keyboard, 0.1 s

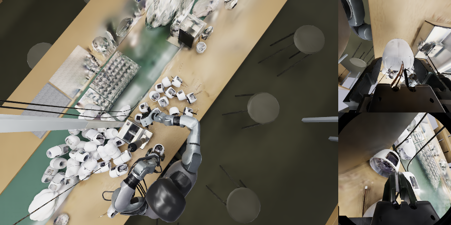R -173 935 62, -77 63 13, -27 -50 82, 4. L -65 830 -165, 13 97 19, -91 4 41, 67. Camera 997, 0 100 8, 100 0 0

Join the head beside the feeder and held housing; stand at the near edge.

R> d1 x4 L> x41
